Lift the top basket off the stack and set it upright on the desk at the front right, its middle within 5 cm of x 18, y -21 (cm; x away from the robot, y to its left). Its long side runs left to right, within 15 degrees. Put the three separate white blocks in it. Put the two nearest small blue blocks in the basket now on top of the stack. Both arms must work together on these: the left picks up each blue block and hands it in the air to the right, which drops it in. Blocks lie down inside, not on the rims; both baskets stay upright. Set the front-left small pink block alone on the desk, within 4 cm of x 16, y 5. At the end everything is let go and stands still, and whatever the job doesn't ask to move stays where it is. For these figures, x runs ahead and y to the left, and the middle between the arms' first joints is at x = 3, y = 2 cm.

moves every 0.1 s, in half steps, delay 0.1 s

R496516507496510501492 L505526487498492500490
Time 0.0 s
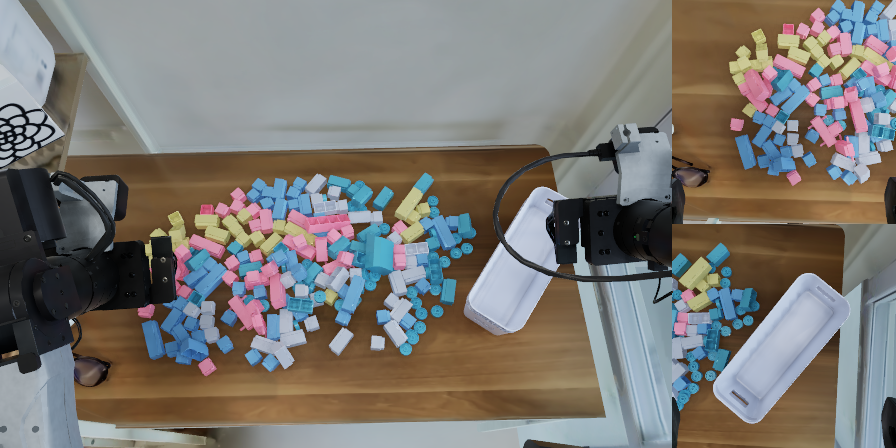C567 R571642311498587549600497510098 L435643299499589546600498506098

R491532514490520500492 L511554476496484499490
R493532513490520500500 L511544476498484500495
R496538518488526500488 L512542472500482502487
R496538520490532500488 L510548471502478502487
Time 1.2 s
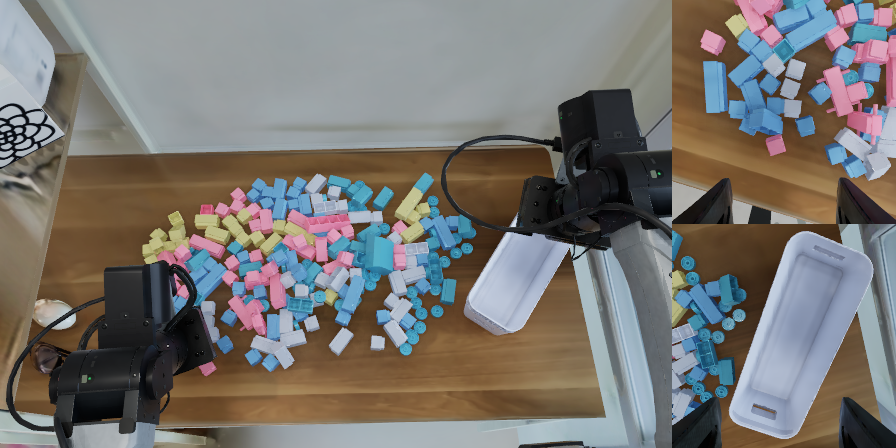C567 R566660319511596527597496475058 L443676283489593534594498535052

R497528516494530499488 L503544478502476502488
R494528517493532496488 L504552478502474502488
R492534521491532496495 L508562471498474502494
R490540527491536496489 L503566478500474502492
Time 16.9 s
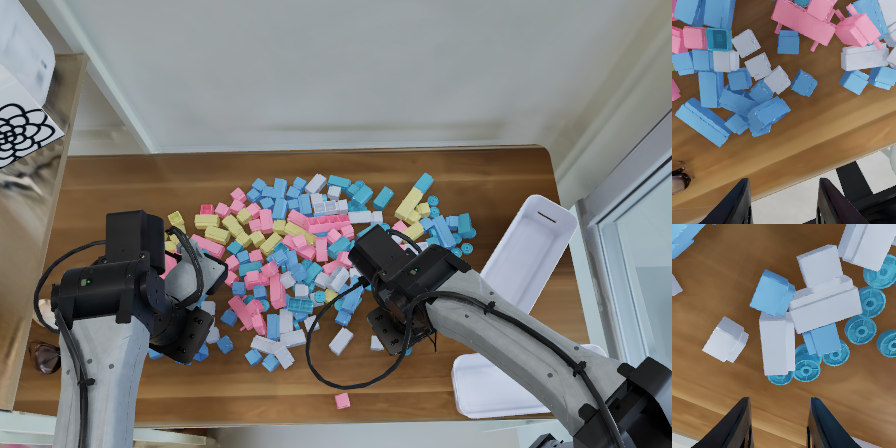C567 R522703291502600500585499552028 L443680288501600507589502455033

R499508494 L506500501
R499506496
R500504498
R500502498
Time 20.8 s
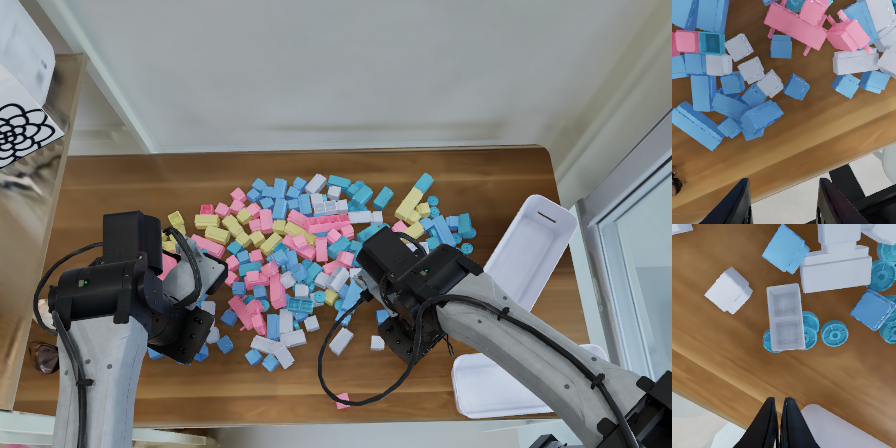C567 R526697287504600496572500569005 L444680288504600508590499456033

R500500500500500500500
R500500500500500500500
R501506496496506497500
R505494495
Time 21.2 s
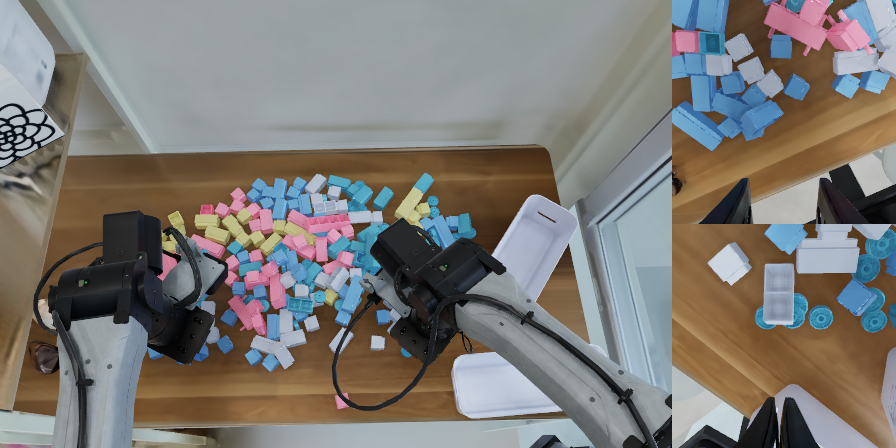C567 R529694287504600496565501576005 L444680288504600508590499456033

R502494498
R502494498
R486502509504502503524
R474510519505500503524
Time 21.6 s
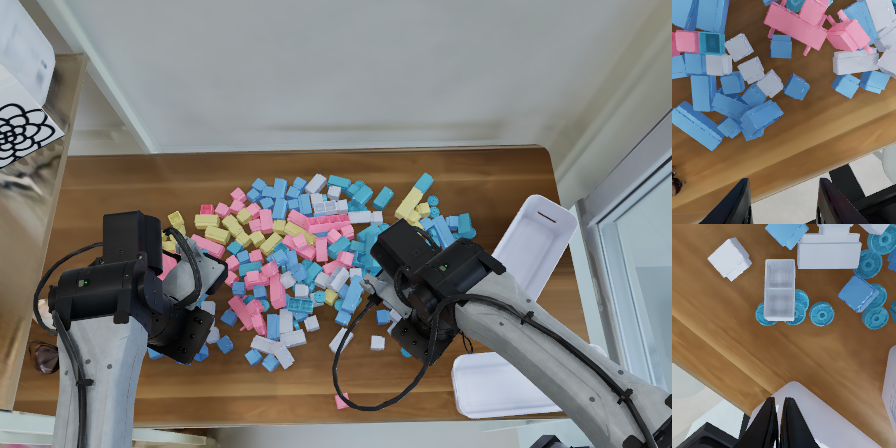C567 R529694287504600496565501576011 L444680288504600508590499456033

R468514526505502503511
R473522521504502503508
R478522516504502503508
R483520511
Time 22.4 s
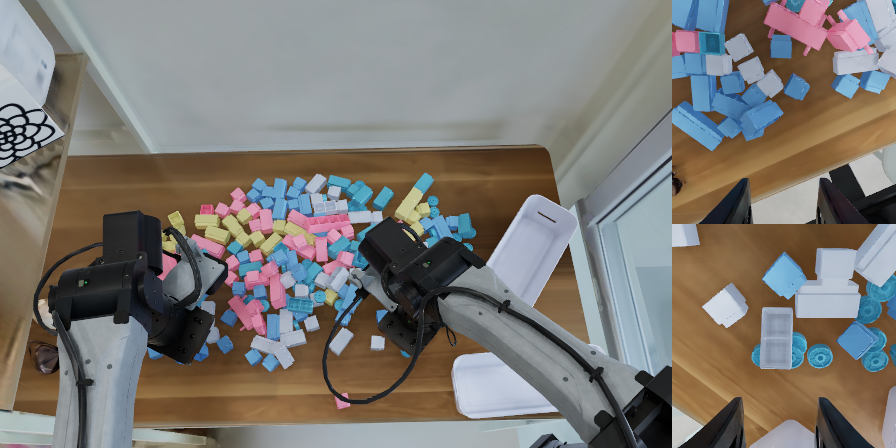C567 R524699292501600499564500577036 L444680288504600508590499456033

R494522499
R496516499
R498512500
R498508500
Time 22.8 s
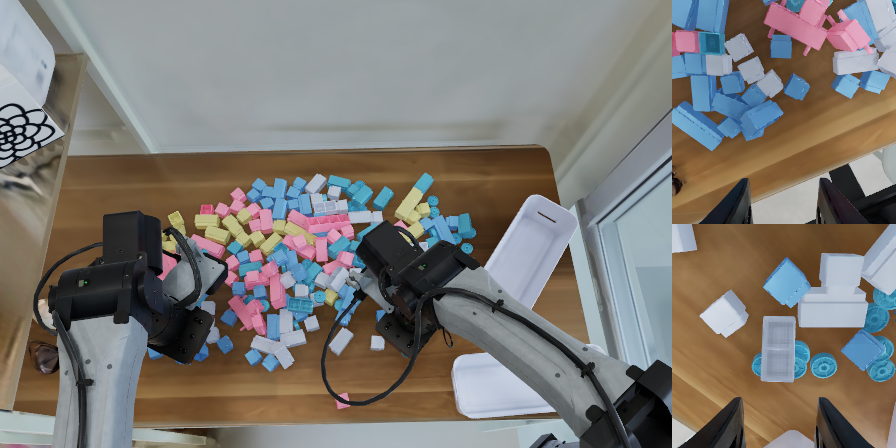C567 R524701292501600499564500577036 L444680288504600508590499456033

R498508498
R498508498
R498508500
R498506500
hold
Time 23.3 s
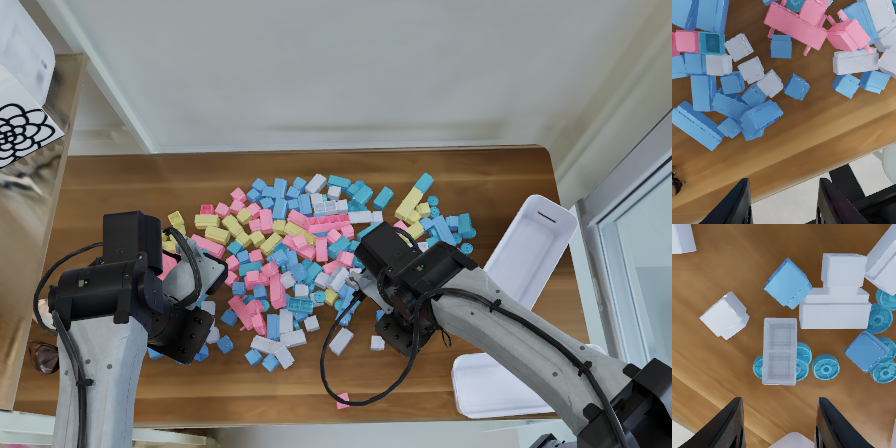C567 R524702292502600499565500576036 L444680288504600508590499456033

hold
hold
hold
R500514502
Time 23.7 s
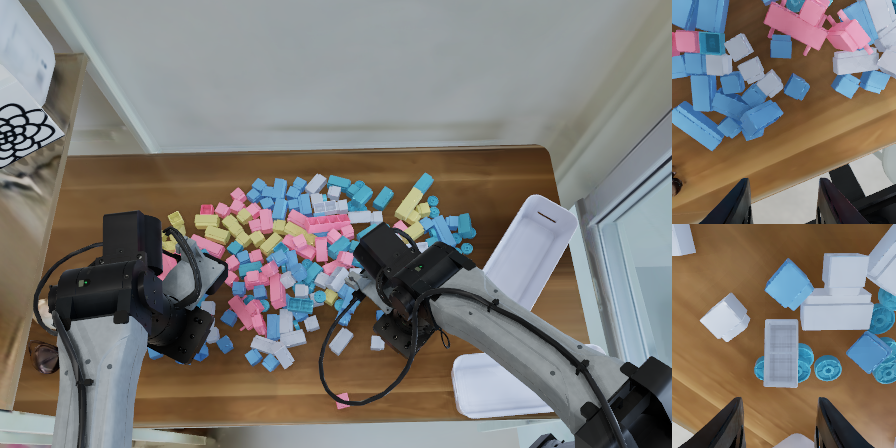C567 R523702291502600498566500575036 L444680288504600508590499456033

R499526504500498500500
R502522500
R504520499
R502518502
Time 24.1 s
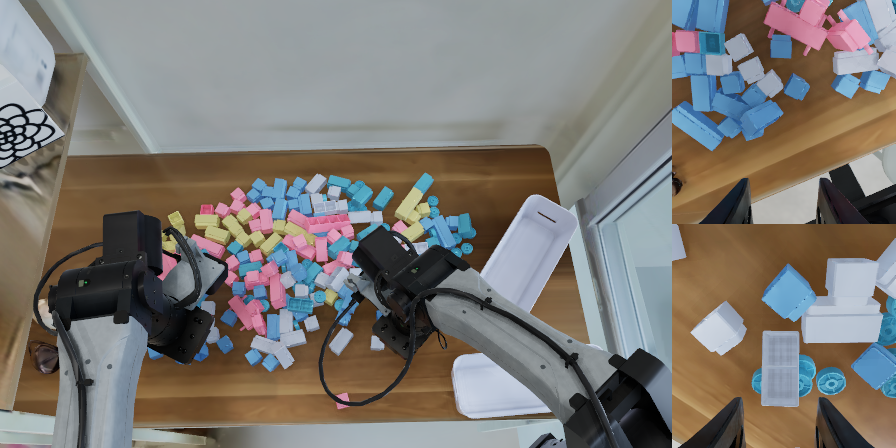C567 R523706292502600499566500575036 L444680288504600508590499456033

R502520502
R502518502
R502516502
R502516502
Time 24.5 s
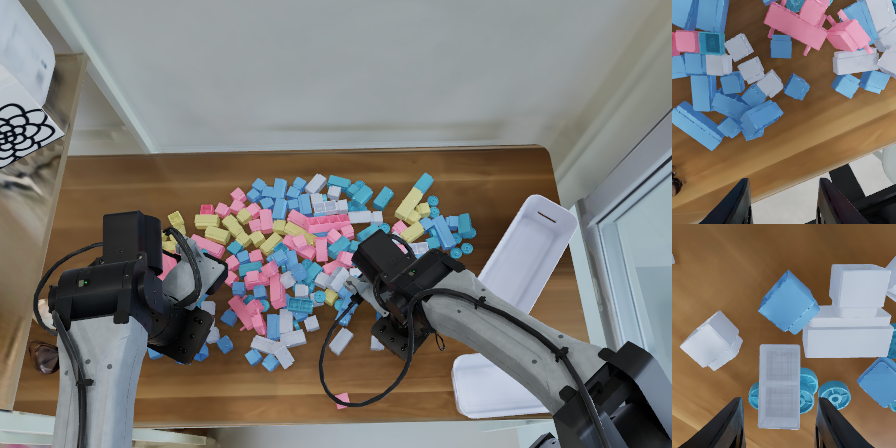C567 R523709292502600499566500575036 L444680288504600508590499456033

R504516501
R504514501
R504508501
R504502501
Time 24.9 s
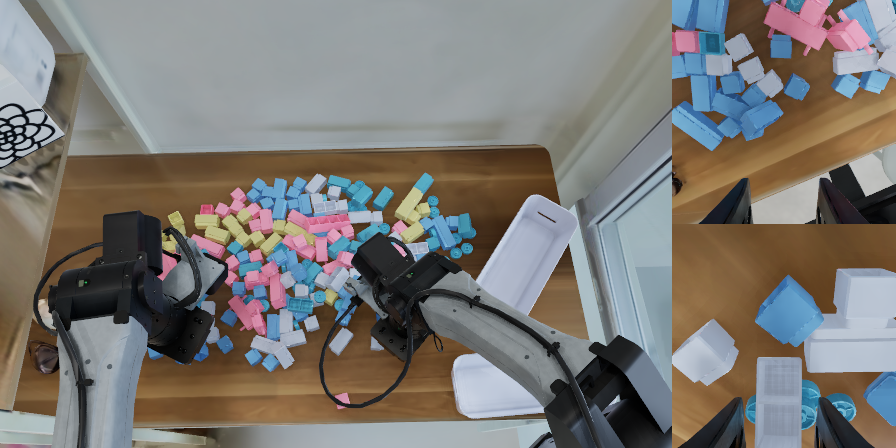C567 R523712292502600499566500575036 L444680288504600508590499456033

R502500500500496500472
R502500502500496500472
R502500502500496500488
R502500502500498500490
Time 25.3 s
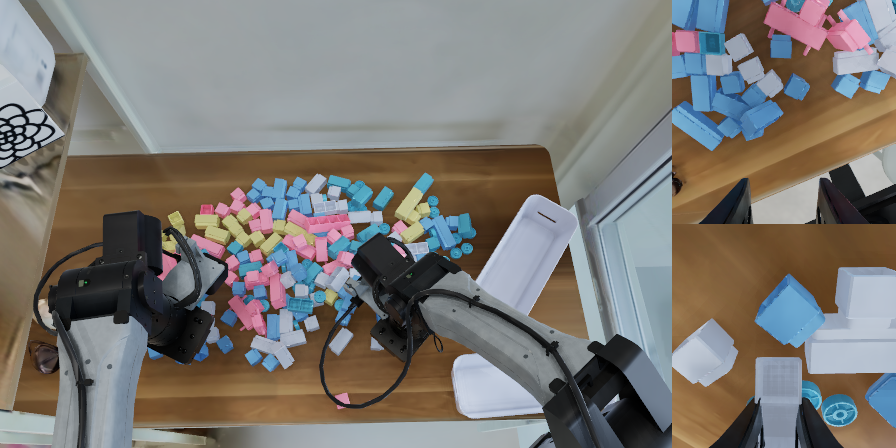C567 R523712292502600498565500576018 L444680288504600508590499456033

R502500502500498500490
R500500500500498500490
R500500500
hold
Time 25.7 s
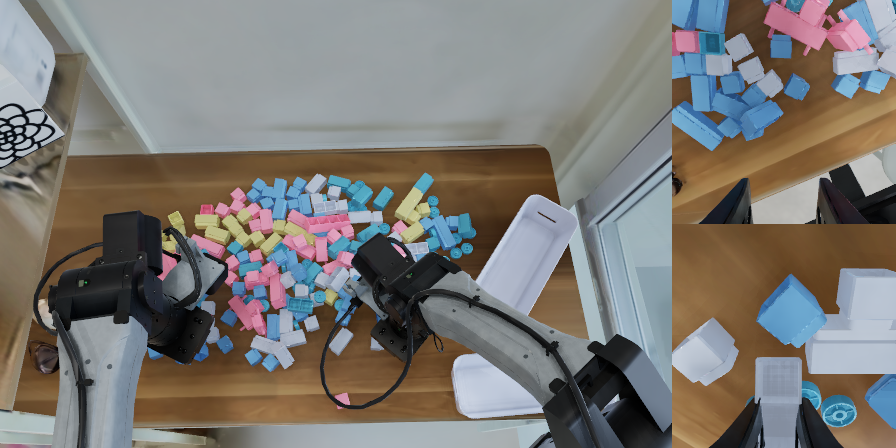C567 R523712292502600498564500577018 L444680288504600508590499456033

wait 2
R494478507504500503490
R491458512507500506490
R491438512507498506490
R493420515509494508490
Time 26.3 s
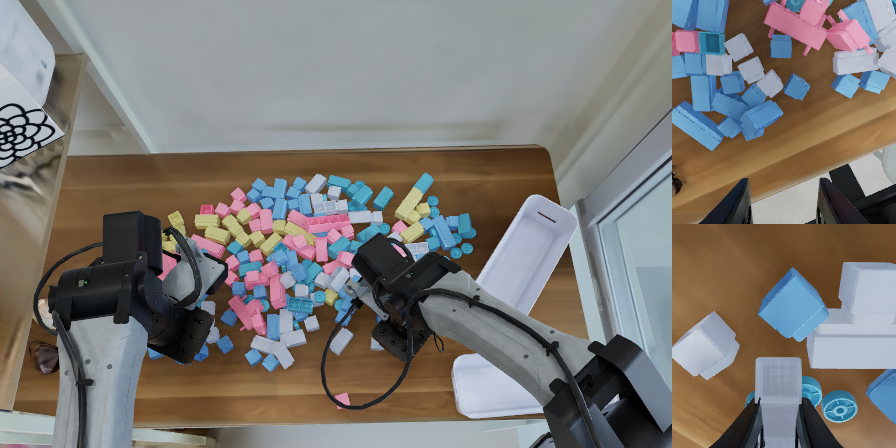C567 R523711291503600497564500577018 L444680288504600508590499456033

R502402511509482508490
R513392505507472508490
R533400499507462508490
R546410493509456508490
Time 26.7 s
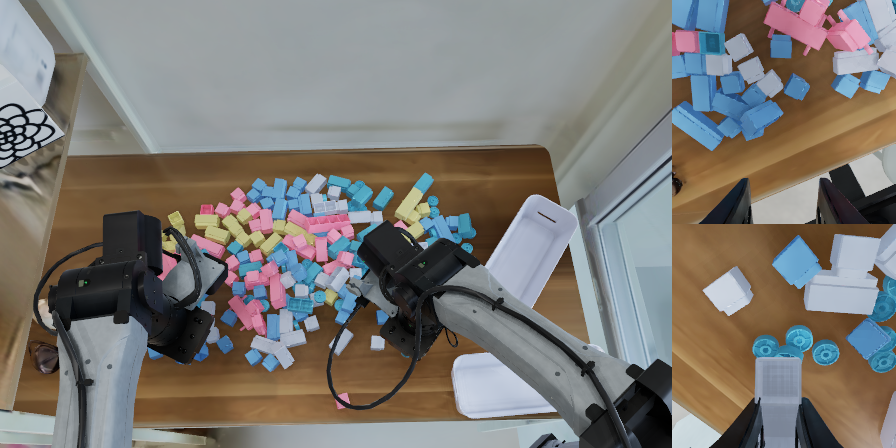C567 R526699290504600496557501582018 L444680288504600508590499456033

R560434486509454508490
R567454483509456508490
R574472477505460505490
R581486466502460500490
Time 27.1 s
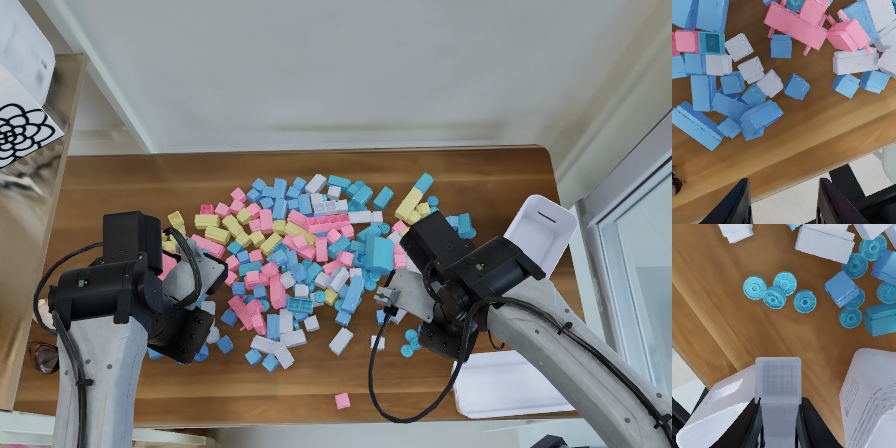C567 R537690288501600499540500592018 L444680288504600508590499456033

R581490466502460500490
R581492466502460502490
R556494477502470502490
R554494475502468500490
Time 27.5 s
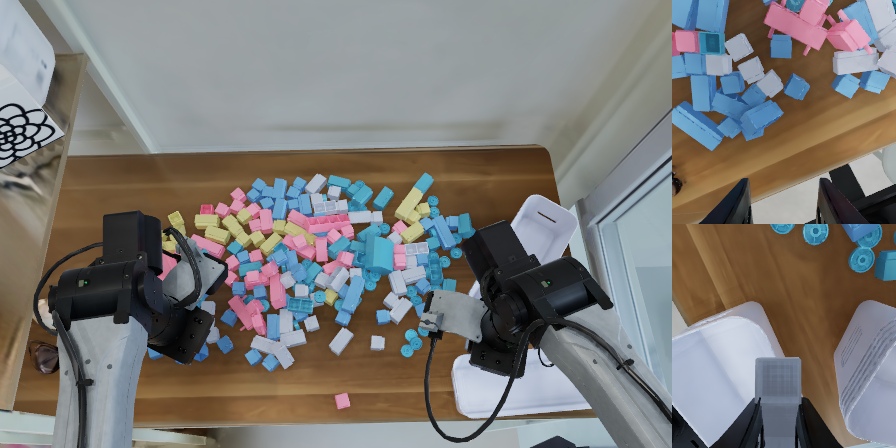C567 R550689283501600499526500597018 L444680288504600508590499456033

R563496470500468500490
R577494463500466500490
R557494473502468500490
R555504473502466500490
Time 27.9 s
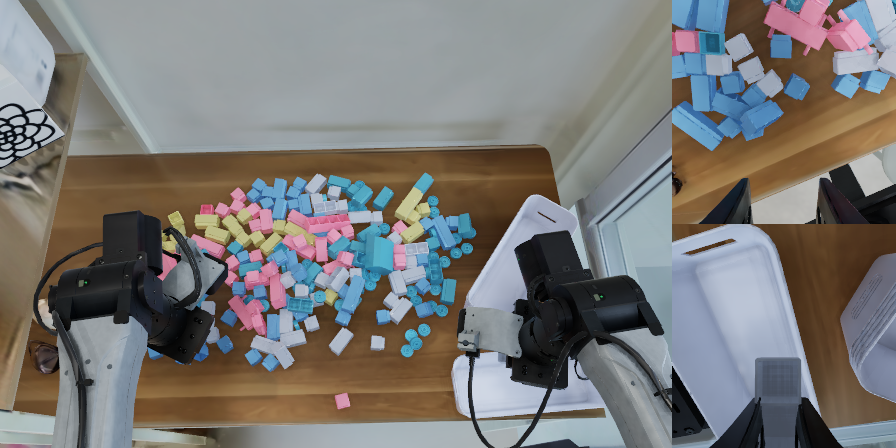C567 R561689279501600500515500599018 L444680288504600508590499456033

R563514470500466502490
R561516472500468502490
R543536478502468502490
R530554486502472500490
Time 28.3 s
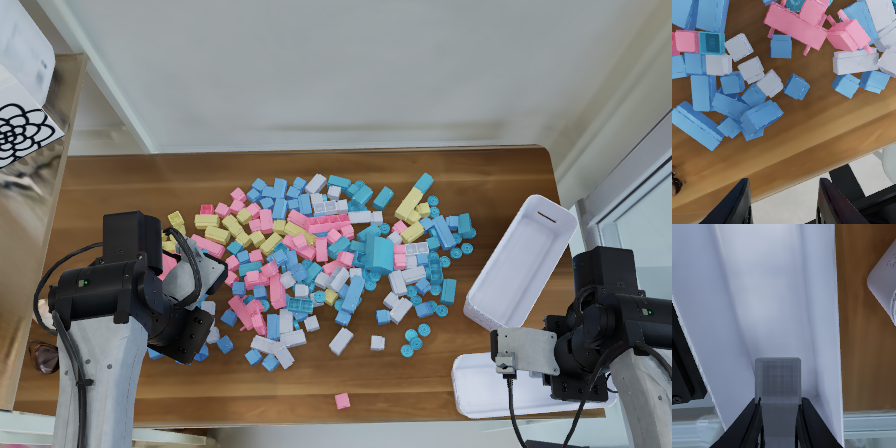C567 R572691275501600499505501600018 L444680288504600508590499456033

R521562486502478500490
R515554489500486502490
R508546491500492502490
R503538495
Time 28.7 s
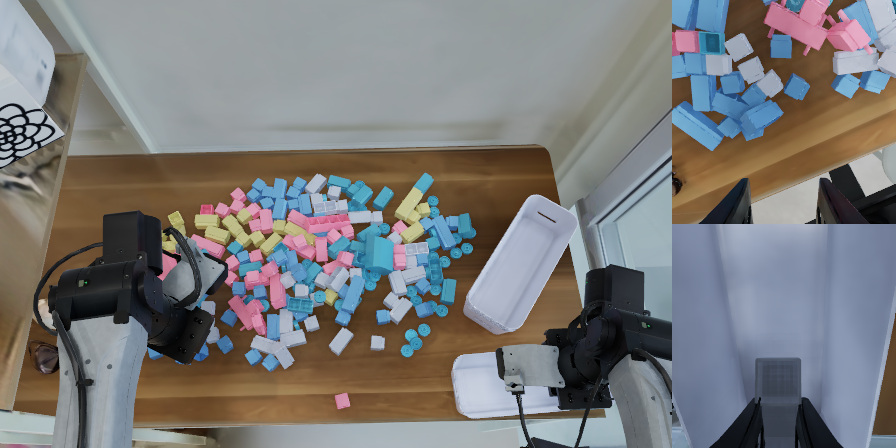C567 R576702274501600500496500600018 L444680288504600508590499456033

R501532494
R501526494
R501520496
R501518496
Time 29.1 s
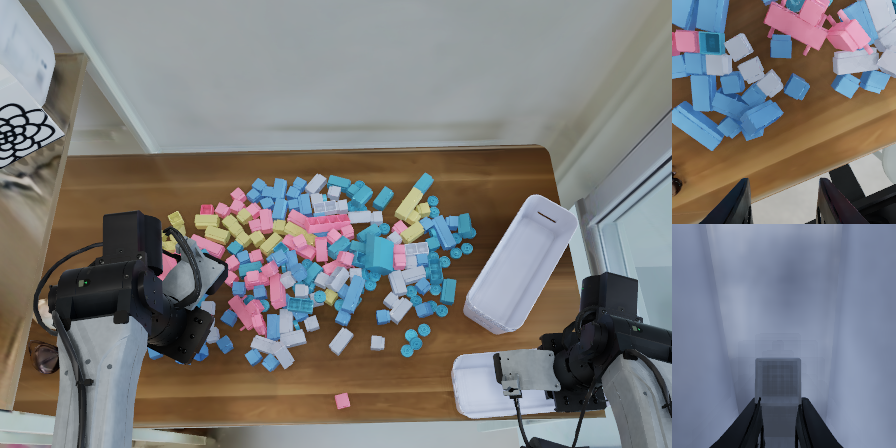C567 R576707273501600499494501600018 L444680288504600508590499456033

R501516496
R501516496
R501516496
R498510498500500502514
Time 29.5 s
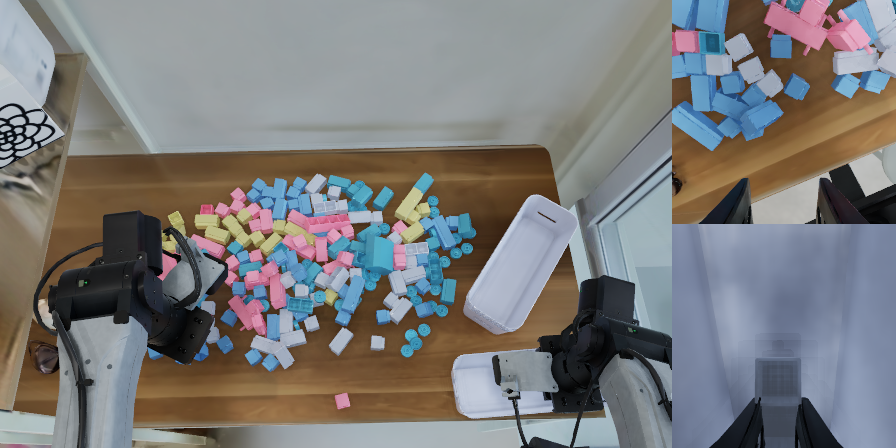C567 R577710273501600499494501600018 L444680288504600508590499456033

R499506496500500502513
R498502498502500500509
hold
hold
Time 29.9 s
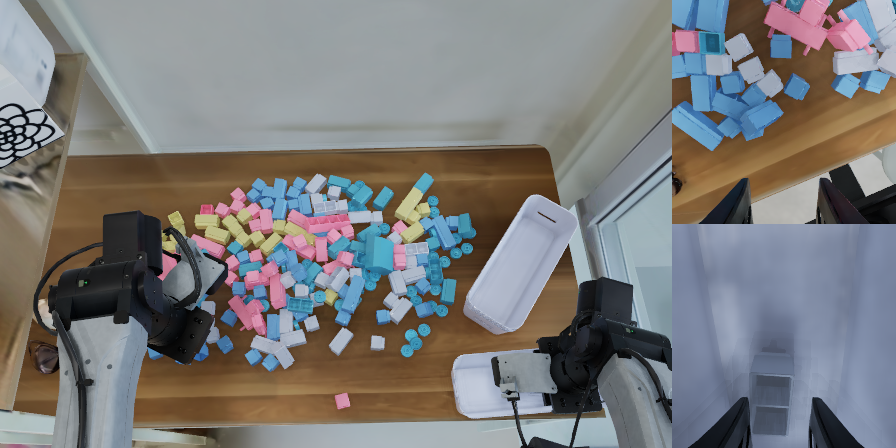C567 R577711273501600499493501600030 L444680288504600508590499456033

hold
hold
hold
hold
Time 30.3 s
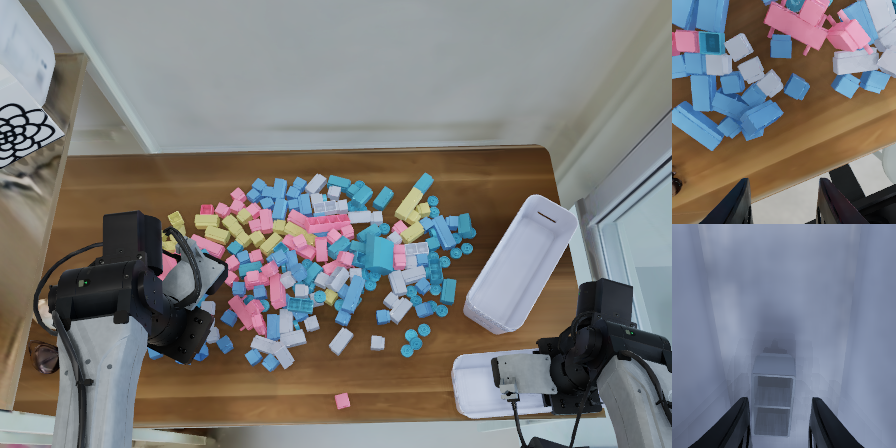C567 R577711273501600499493501600030 L444680288504600508590499456033

hold
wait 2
R500464502
R501428506
R493398523
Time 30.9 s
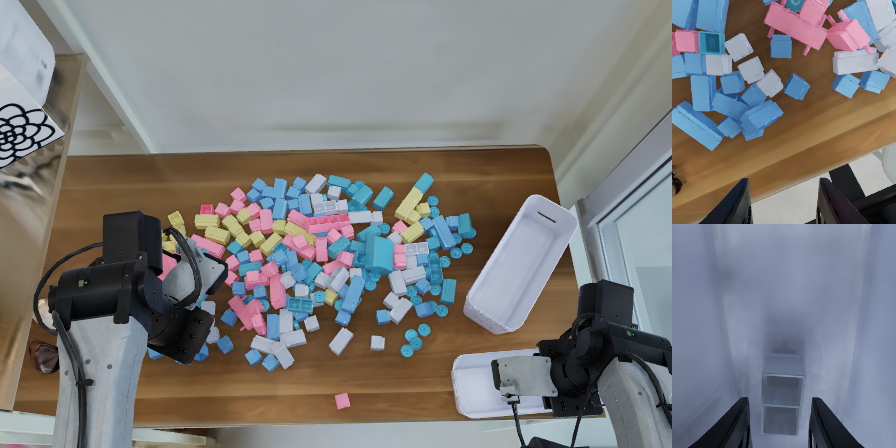C567 R576709271500600497493503600030 L444680288504600508590499456033

R484388539511498498500
R457420540508496500500
R434450541506496499500
R434472533
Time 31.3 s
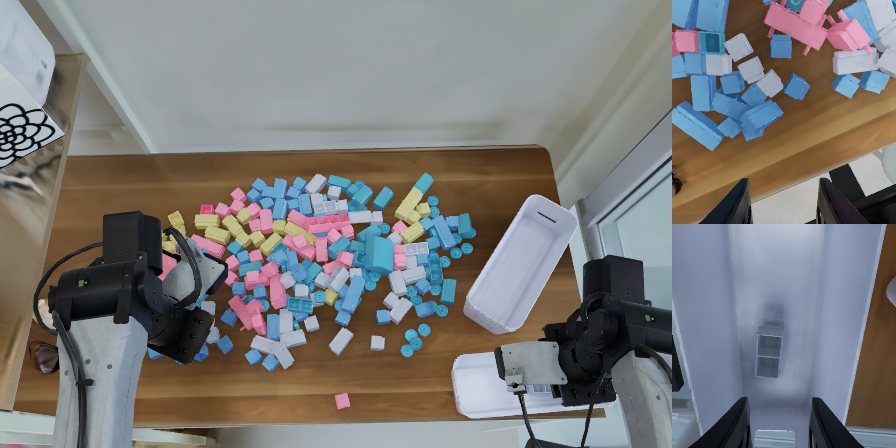C567 R572695275501600499488501599030 L444680288504600508590499456033

R430482530500506502500
R426488532502506500500
R417492534502504500500
R437490530502508500500
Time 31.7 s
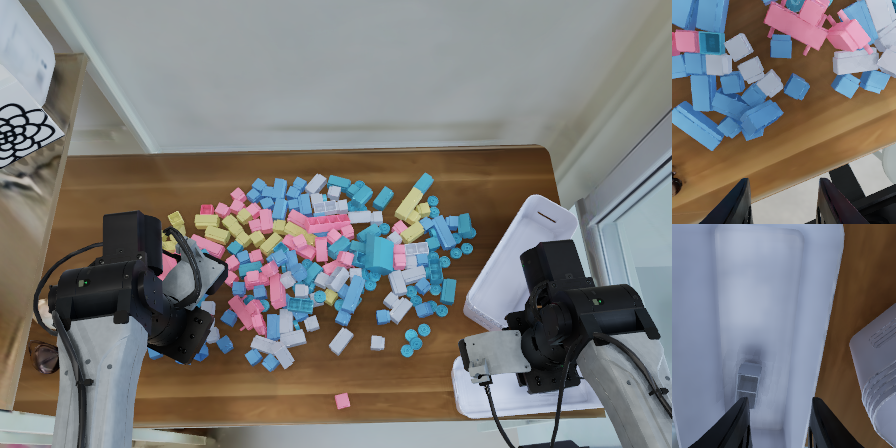C567 R561694279501600498482502598030 L444680288504600508590499456033

R435490536504508503500
R428490540504504503500
R415492546504500503500
R436492534
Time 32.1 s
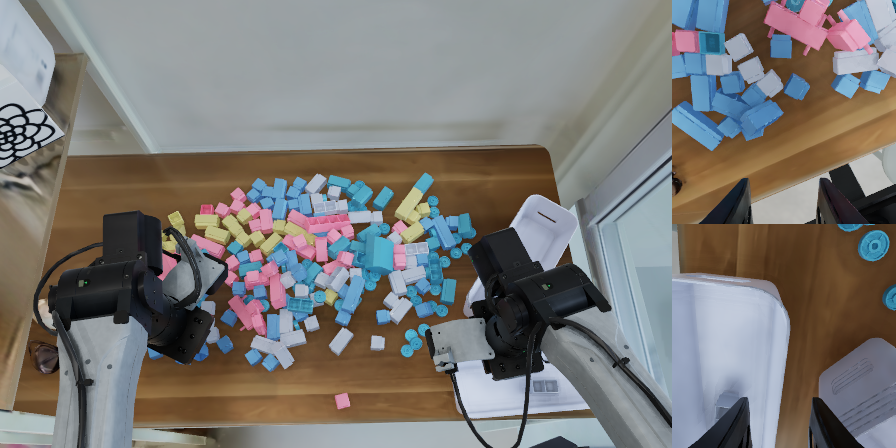C567 R550694283502600498480502598030 L444680288504600508590499456033

R442494543504502503500
R441496557504500503500
R437498567504496503500
R446504564
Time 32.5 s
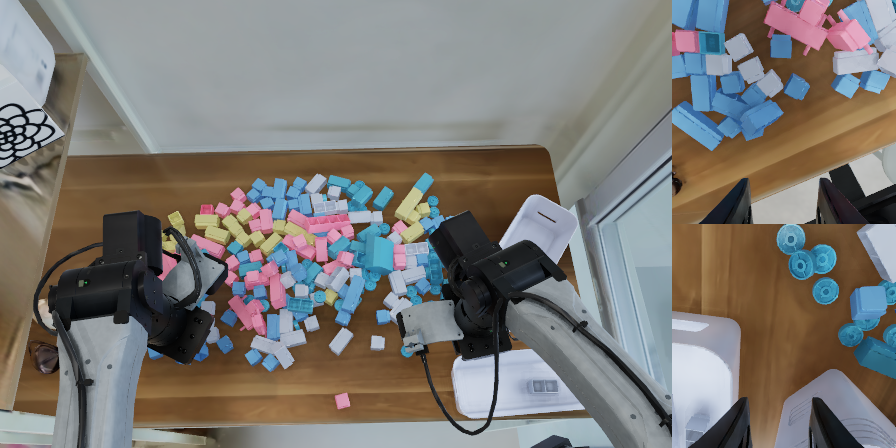C567 R542695290502600498478502598030 L444680288504600508590499456033

R456508562502496502500
R462510555
R468508544
R475512532504496503500
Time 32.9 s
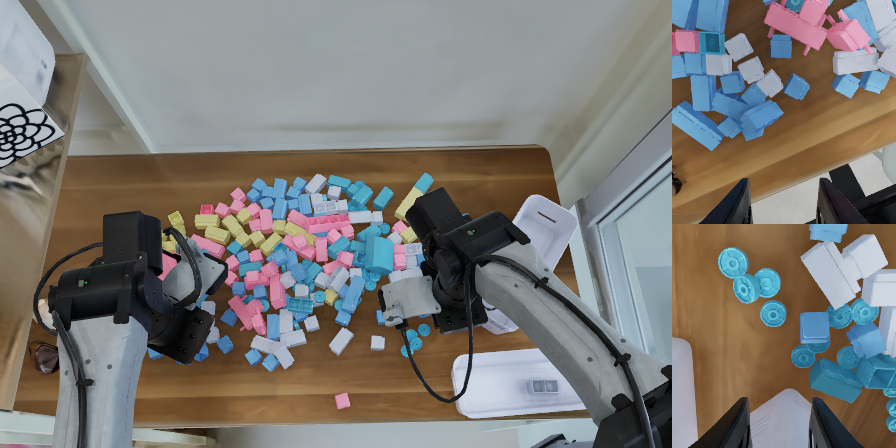C567 R537698299502600498477503597030 L444680288504600508590499456033

R479514522504496503500
R485516515
R488520510
R489522506
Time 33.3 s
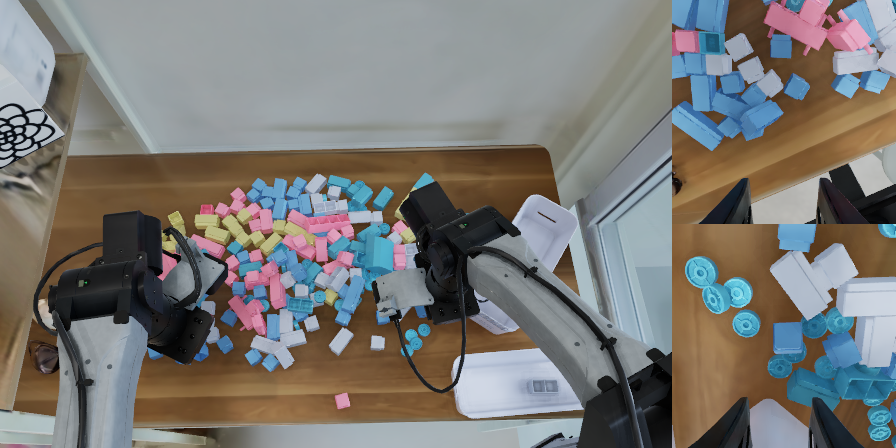C567 R535700303501600500477500597030 L444680288504600508590499456033

R492524500
R492526498496496499500
R493524496496496499500
R493518496496496499500
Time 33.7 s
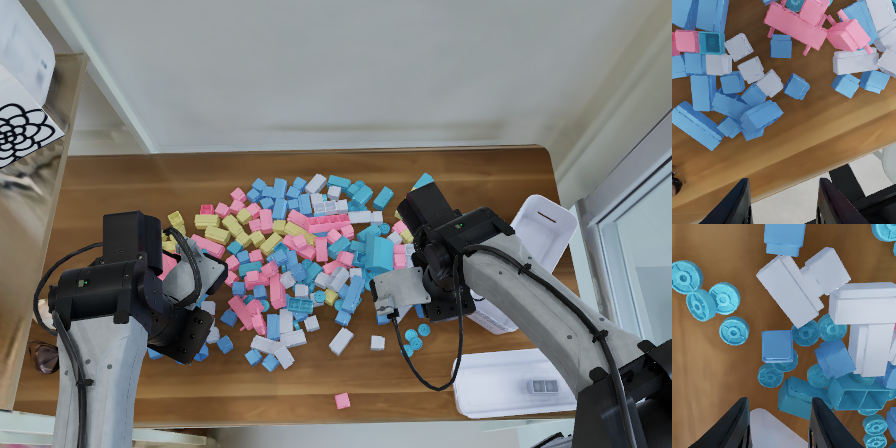C567 R534702304501600501477499597030 L444680288504600508590499456033

R495512495496496499500
R493510496
R493510496
R493510496
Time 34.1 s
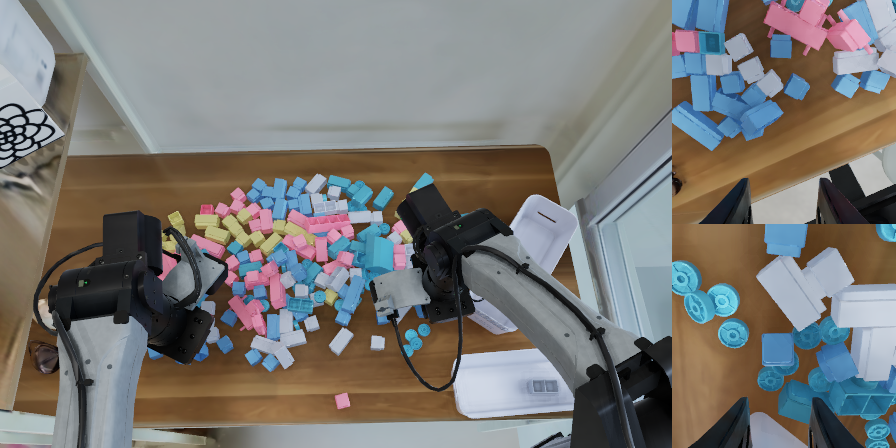C567 R534703304501600501476499597030 L444680288504600508590499456033

R495508497
R495504497
R496502497
hold
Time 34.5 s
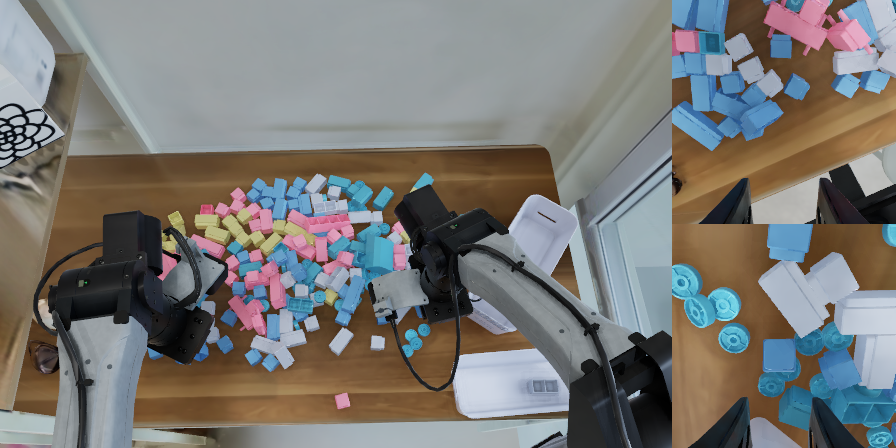C567 R534704303501600500475501597030 L444680288504600508590499456033

hold
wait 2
R498508500502500490500
R496518499504500480500
R498526500508500469500
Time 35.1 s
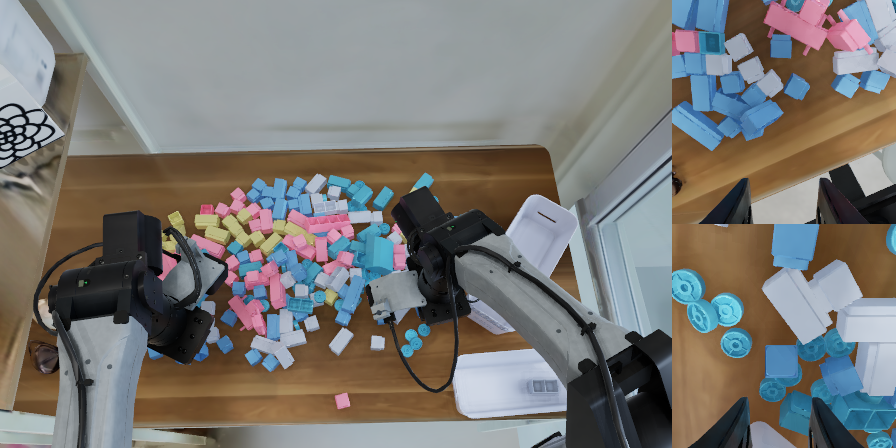C567 R532705303502600499473501596030 L444680288504600508590499456033

R505528505512506464500
R511518508513508468500
R516514513512510474500
R515510515513510478500
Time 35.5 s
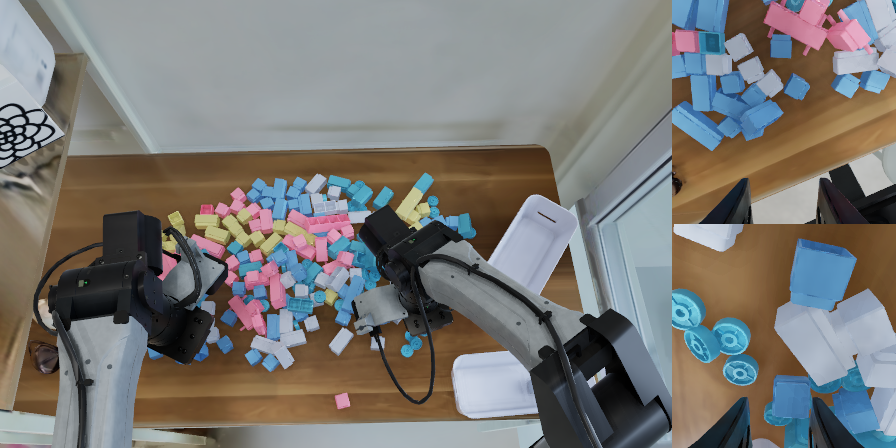C567 R531710301516599500470505595030 L444680288504600508590499456033

R511510515512508480500
R507506514512506484500
R509506514510506490500
R511508515509506494500
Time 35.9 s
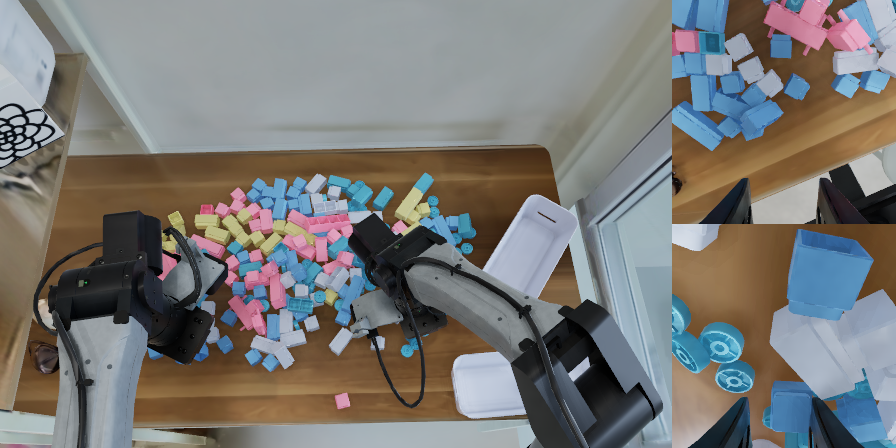C567 R531712301524597503471504596030 L444680288504600508590499456033

R512512511507506495500
R515508505504506493500
R513502505503506495500
R513498507505506495477
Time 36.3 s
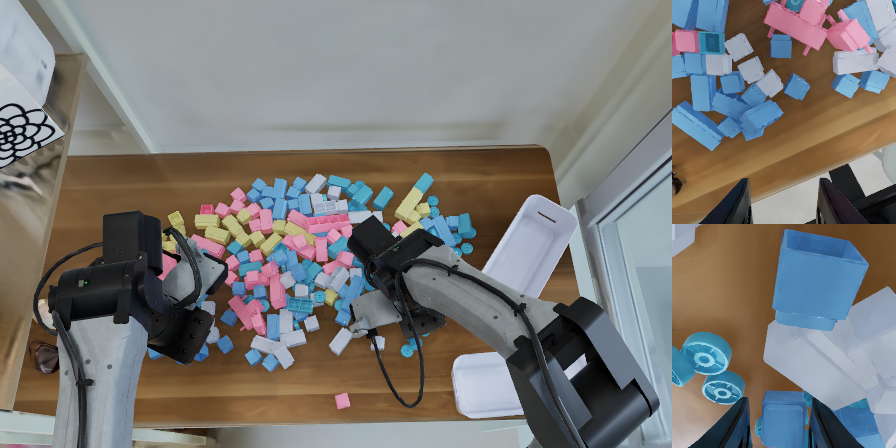C567 R531714302524597504472503596030 L444680288504600508590499456033

R513496507505506495477
R511496508505506495490
R511496508505506495490
R509496508505506497490
